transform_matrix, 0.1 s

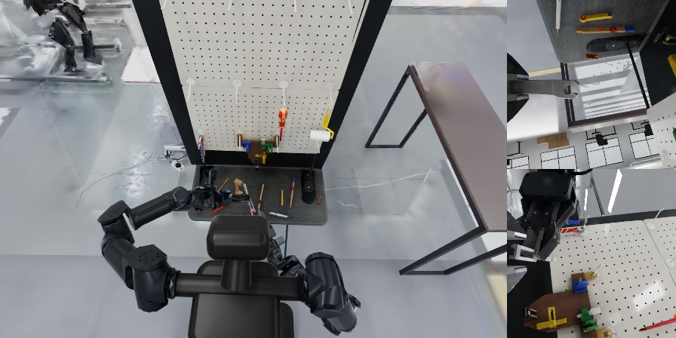R 360 -43 249, 85 44 29, 49 -86 -13, 27. L 426 2 266, 18 -93 -33, -17 -36 92, 14. Camera -149 -43 1369, 55 1 -83, 3 -100 1
right matrix: -0.188 0.487 0.853 0.360 -0.254 -0.863 0.436 -0.043 0.949 -0.135 0.286 0.249; gripper: 0.027
left matrix: 0.969 -0.175 0.176 0.426 0.103 -0.361 -0.927 0.002 0.225 0.916 -0.331 0.266; gripper: 0.014

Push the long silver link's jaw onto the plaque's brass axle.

right matrix: -0.314 0.399 0.861 0.359 -0.250 -0.910 0.330 -0.052 0.916 -0.112 0.386 0.259; gripper: 0.028
left matrix: 0.991 -0.094 0.097 0.432 0.069 -0.262 -0.962 -0.012 0.116 0.960 -0.254 0.283; gripper: 0.000
